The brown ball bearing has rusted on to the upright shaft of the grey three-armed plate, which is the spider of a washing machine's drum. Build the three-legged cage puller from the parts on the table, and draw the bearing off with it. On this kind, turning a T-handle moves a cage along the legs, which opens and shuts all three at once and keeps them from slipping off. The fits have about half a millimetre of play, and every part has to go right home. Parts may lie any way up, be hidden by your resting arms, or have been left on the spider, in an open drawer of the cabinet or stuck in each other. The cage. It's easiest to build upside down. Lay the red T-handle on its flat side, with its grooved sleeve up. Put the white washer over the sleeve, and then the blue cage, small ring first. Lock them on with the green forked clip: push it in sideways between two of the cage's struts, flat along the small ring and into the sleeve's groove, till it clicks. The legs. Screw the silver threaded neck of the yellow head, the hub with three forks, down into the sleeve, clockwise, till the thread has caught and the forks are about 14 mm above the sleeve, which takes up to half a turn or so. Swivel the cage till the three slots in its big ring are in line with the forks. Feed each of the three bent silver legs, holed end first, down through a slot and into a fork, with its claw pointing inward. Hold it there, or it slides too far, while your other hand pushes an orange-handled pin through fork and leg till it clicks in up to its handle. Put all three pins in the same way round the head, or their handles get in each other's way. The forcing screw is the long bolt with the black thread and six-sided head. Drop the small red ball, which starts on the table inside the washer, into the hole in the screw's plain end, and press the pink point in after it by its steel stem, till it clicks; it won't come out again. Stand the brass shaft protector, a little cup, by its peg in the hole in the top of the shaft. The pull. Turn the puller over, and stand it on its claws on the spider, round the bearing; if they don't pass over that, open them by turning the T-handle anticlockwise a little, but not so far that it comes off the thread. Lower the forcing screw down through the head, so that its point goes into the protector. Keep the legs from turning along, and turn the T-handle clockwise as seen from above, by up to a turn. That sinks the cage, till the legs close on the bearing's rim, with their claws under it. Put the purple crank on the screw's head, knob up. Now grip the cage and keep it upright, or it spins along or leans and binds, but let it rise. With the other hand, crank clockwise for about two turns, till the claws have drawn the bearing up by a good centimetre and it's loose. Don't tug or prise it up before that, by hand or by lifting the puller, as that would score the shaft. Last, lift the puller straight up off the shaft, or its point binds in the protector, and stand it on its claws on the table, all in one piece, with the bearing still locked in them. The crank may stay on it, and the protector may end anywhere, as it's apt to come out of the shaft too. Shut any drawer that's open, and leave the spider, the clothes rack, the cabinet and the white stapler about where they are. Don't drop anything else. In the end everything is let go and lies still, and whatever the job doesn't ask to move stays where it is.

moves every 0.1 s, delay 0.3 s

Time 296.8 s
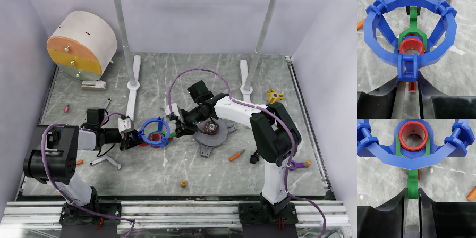C559 R507728368426565484479500598015 L478726362595526519520499402016

R497502499
R497502500
R498502500
R498502500
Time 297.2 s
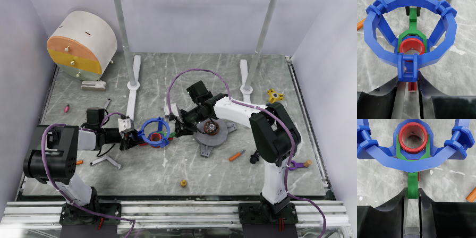C559 R506728368426565485479499598015 L478726362595526519520499402016

R498502500
R498502500
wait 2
R502501500
R502501501
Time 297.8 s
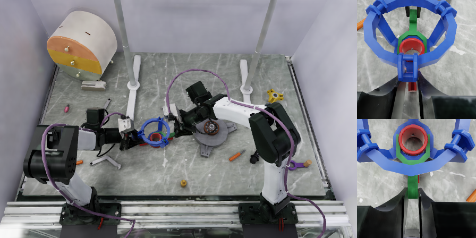C559 R505728368426565485479499598015 L478726362595526519520499402016

R502501501
R502501501
R502501500
R502501500
R502501500
R502501500
R502501500
R502501500
R502501500
R502501500
R502501500
R502501500
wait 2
R499501499
R496501499499500500490
R495501499
R493501499
R489497497499499502490
R485493495500497505490
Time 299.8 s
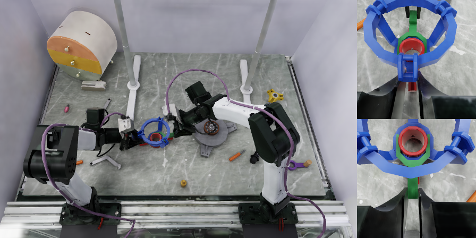C559 R505728368425565484479500598015 L478726362595526519520499402016

R481489494501495507490
R478486493502494509490
R476482492502493511490 L503497499501502499490
R473478490502492513490 L506494498502504497490
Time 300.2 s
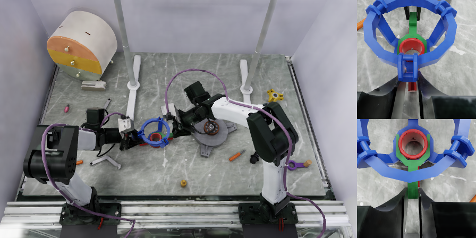C559 R504728368425564483479501598015 L478726362595526519520499402016

R473478490502492513490 L508491497503506496490
R474478491502492512490 L511488496504507495490
R474479491502492512490 L511488496504507495490
R474479491502492512490 L511488496504507495490
R480483493502494510490 L511488496504507495490
R484487495501495507490 L511488496504507495490
R488489496501496505490 L511488496504507495490
R488489496501496505490 L511488496504507495490
R491492497501497504490 L508491497503506496490
R493493498501498503490 L506493498503504497490
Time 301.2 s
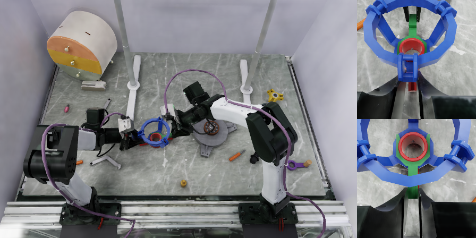C559 R503728368425564483479501598015 L478726362595526519520499402016

R495495499501499502490 L505494498502503498490
R497497499501499501490 L503496499501502498490
R500499500501500500490 L501498500501501499490
R502500501500501499490 L500500500500500500490
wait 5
R500500500 L499500500
R499500500500500500490 L499501500
R500500500500500500517 L499501499500500501516
R500500500500500500516 L499501499500500501516
R500500500500500500515 L499501499500500501515
hold
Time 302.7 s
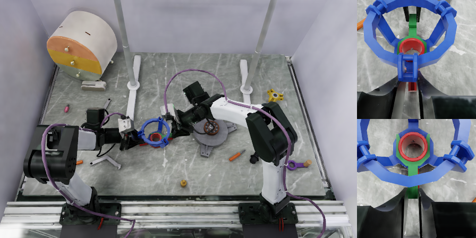C559 R503728367425564483479501598015 L478726362595526519520499402016

R499499502
R498499502
R498499502
R499499502 L500498501
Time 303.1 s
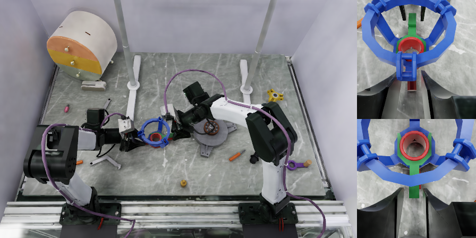C559 R503729367425564482479502598030 L478727362595526519520499402031

R499499502 L500498501
R504494503 L493496500
R509489504 L486494499
R518482506 L477491496
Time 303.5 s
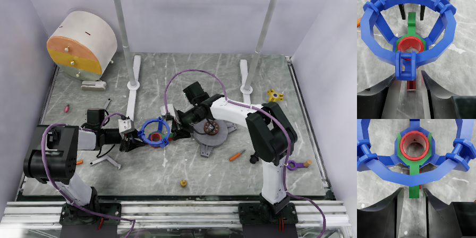C559 R503729367425564482479502598030 L478727362594527519520499402031

R525475507 L470486496
R521474507 L479487495501502497500
R513475503503499503500 L492489491500504496500
R516472495502505503520 L503493489499505495500
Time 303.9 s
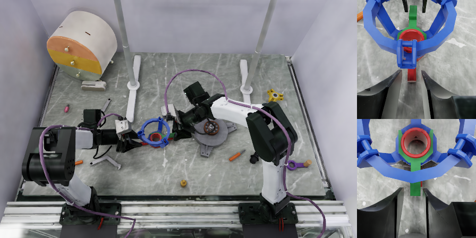C559 R505729367426565482479504598030 L473727362593529521522499402031

R526469489501512502520 L505492492499504495500
R527472489501513501514 L504491498501503495500
R532471493501518500500 L504490501501502495500
R534474496501521499500 L503491502501501495500
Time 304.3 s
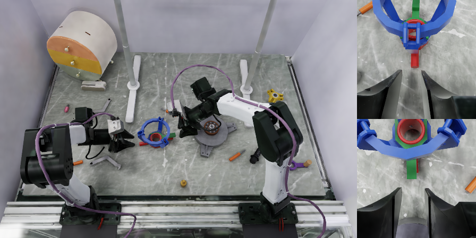C559 R512724367426566485483504598049 L468726360593531520522499402031

R531485495500518498500 L502495501500501497500
R535483495500520497500 L501498500
R536481496500522497500
R532486495500519497500
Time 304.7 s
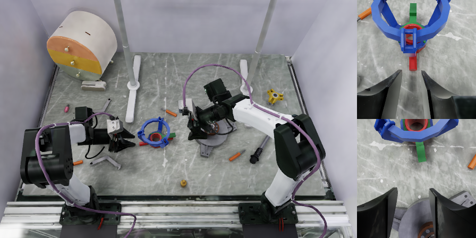C559 R520717364425566495497504600049 L468724360594527519520500402031

R535483494500521497500 L500503500
R538484492499523497500 L500502500
R535491491497520496500 L500502500
R538489489496522496500 L500502500
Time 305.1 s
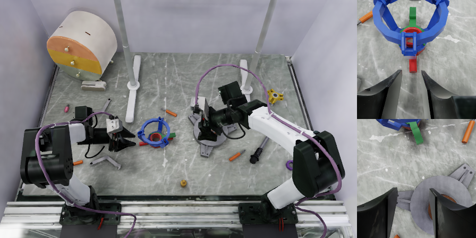C559 R528711363426567509515503599049 L469723360595526519519500402031

R540488488496523496500 L500502500
R536494488495519496500 L499502500
R539492486496521496500 L499502500
R540491486495522495500
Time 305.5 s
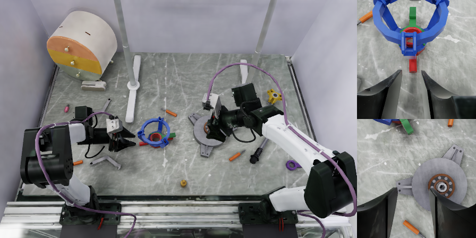C559 R537705361430567523533502594049 L469723360595526519519500402031

R536496487495519495500
R539493486495521495500
R541492486495523495500
R536494487495520496500
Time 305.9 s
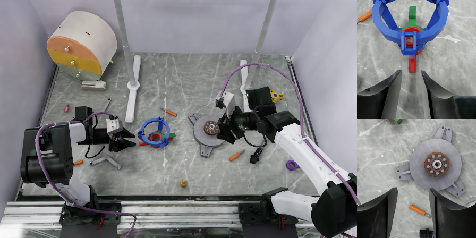C559 R547700358436569535550502587049 L469724360595526518519499402031

R538490487497521496500
R540487487497522496500
R534488490497519496500
R537483490498521496500
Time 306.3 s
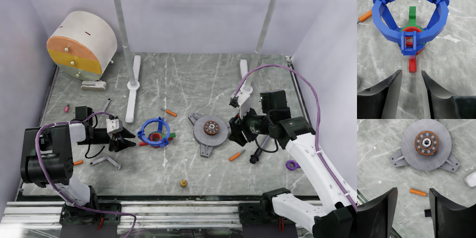C559 R557696355446572544566503575049 L469724360595526518519499402031

R538482489498522496500
R534486490498519496500
R537484488498520496500
R539484487498521496500
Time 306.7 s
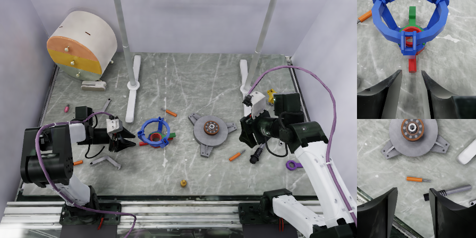C559 R566692352456574551578503562049 L469724360595526518519499402031

R535486489498519496500
R533492503498513497500
R530499516498506497500
R533502528498503497500
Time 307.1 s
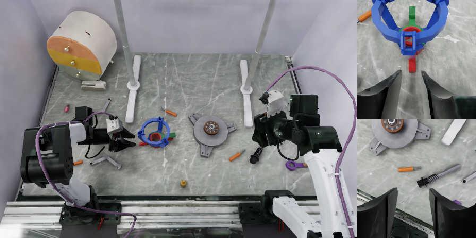C559 R576687349469575559589501545049 L469724360595526518519499402031

R531504534
R528500538502496498500
R527496542504495498500
R519493533506495498500
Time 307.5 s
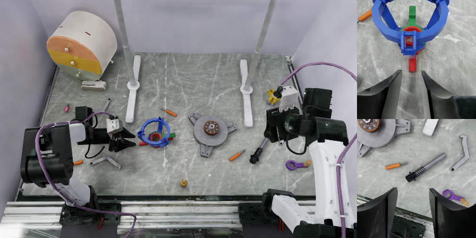C559 R586687353478579557594502534049 L469724360595526518519499402031

R520492534507495497500
R521495534506496497500
R527496541505496498500
R522497533505497498500
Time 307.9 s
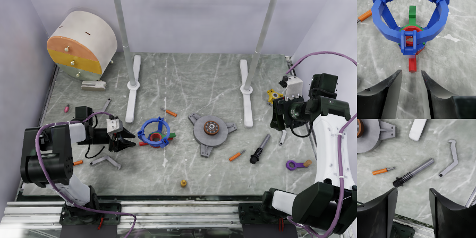C559 R594690363477582553594504535049 L469724360595526518519499402031

R522498533505497498500
R521497533505496498500
R525496542505496498500
R521498533504497498500
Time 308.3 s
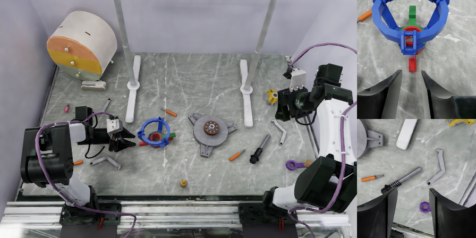C559 R601692372477582552593503536049 L469724360595526518519499402031

R519501532503497498500
R519500533503497498500
R523500540503497498500
R519502530502498499500
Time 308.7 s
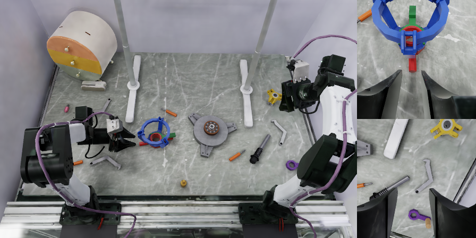C559 R607693382477583551593503537049 L469724360595526518519499402031

R516507528
R513507530501498499500
R515507539502497498500
R512506531501497498500
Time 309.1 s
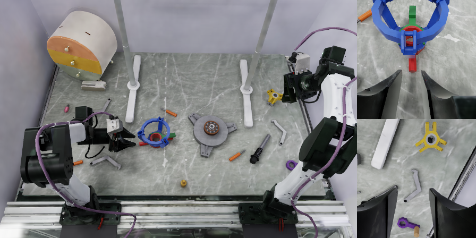C559 R612696393477583550592502538049 L469724360595526518519499402031

R505512528499497498500
R500514528499497498500
R500516535499497498500
R498514526499498498500
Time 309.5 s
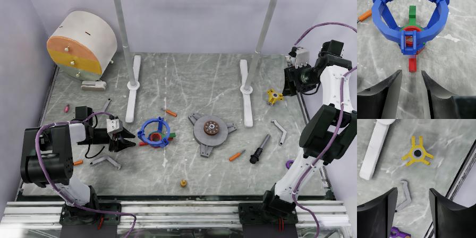C559 R616700403477584550592502539049 L469724360595526518519499402031

R493518522498498498500
R490516518498499498500
R490514522499499497500
R490514522
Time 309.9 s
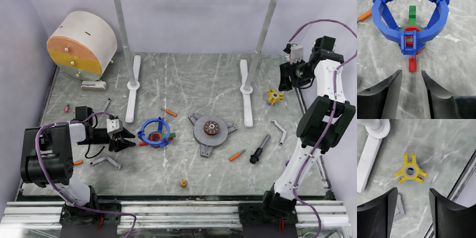C559 R616706413475584548591503542049 L469724360595526518519499402031

R495509515
R497506512
R498502512501501498500
R497501514502501498500
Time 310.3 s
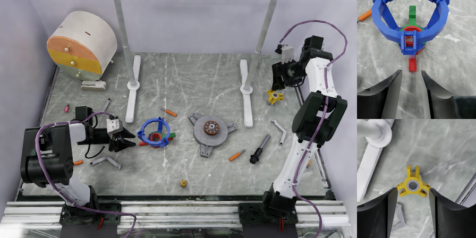C559 R612712418475586544590504544049 L469724360595526518519499402031

R496503513
R495505509
R496504509
R497504510501500497500
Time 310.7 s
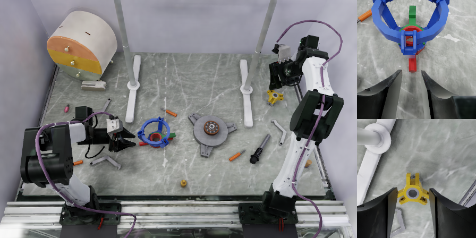C559 R611714420475586544590504544049 L469724360595526518519499402031

R498503510
R499501509
R500499506
R502497505
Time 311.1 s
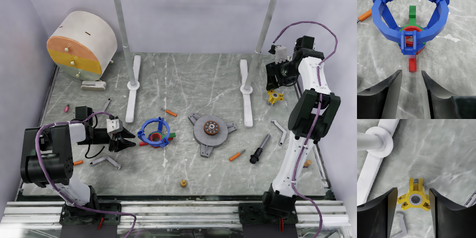C559 R609716422475587543590504544049 L469724360595526518519499402031

R502496506502501498500
R502496505
R502496505
R502498504
R501498503
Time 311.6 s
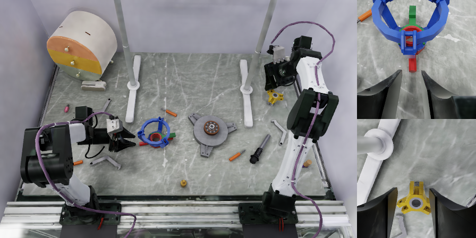C559 R608717422475587543590504544049 L469724360595526518519499402031

R500498503
hold
hold
hold
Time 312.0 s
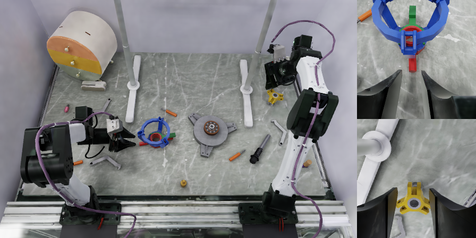C559 R609716423477587544590502544049 L469724360595526518519499402031

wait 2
R502509497
R503516494500500499500
R503518493
R503519492
R503508497
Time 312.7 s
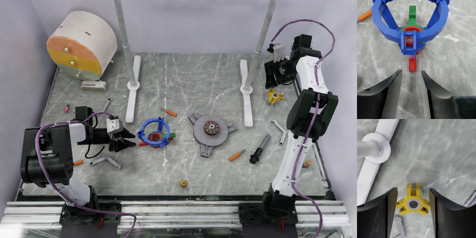C559 R609717424477586545590501544049 L469724360595526518519499402031

R503504499
R503505497
R503504496
R502503496
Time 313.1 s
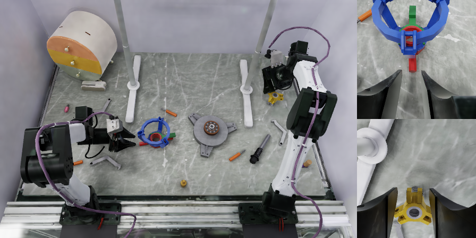C559 R609724423477587543590502543049 L469724360595526518519499402031

R502503496
R502504496
R502502495
R502499496
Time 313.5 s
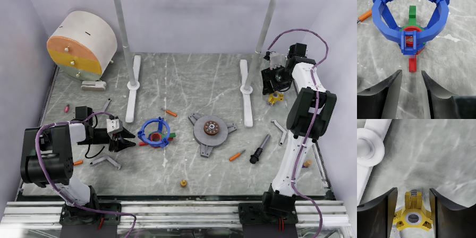C559 R609726423477587544590502543049 L469724360595526518519499402031

R502499495500500499484
R501499494499500499484
R502499494499500499488
R502498494
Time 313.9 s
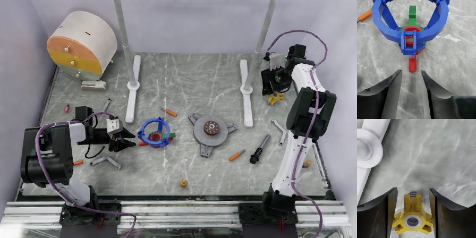C559 R609727423477587544590501543047 L469724360595526518519499402031

R502498494
R500497495
R500495497
R500492500
